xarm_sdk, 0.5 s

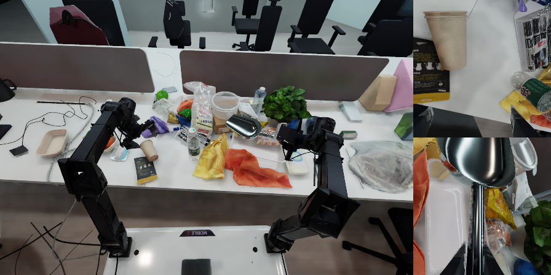R 360 -346 226, 64 45 -63, 77 -39 51, 17. L 392 232 178, 19 -27 -94, 48 -82 33, 79. Camera -128 -14 840, 63 -3 -78, -3 -100 2
right.set_servo_cartesian([360.2, -346.3, 226.1, 141.0, -36.3, 88.8])
right.set_gripper_position(166)
left.set_servo_cartesian([391.6, 231.6, 177.5, 160.9, -1.5, 30.9])
left.set_gripper_position(760)

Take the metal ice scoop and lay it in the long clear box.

right.set_servo_cartesian([370.2, -387.8, 214.1, 147.1, -35.7, 92.1])
right.set_gripper_position(0)
left.set_servo_cartesian([418.3, 264.6, 143.3, 162.9, 3.4, 29.4])
left.set_gripper_position(772)
